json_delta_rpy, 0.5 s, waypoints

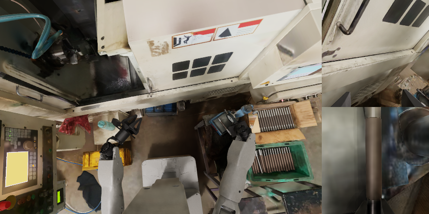R 387 -464 60, 34 -8 -94, 30 -93 19, 11. L 456 103 300, 71 -70 -11, -56 -65 50, 43. Base. Head -10 52. Camera 306 -71 1150, 23 5 -97, -9 -99 -8

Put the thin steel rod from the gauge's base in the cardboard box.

{"right": {"position": {"x": -56.9, "y": -13.8, "z": 27.1}, "rotation": {"roll": -1.7, "pitch": -1.1, "yaw": -0.9}, "grip": 0.00}, "left": {"position": {"x": 0.3, "y": 1.0, "z": 0.2}, "rotation": {"roll": -0.1, "pitch": -0.1, "yaw": -0.4}, "grip": 0.49}}
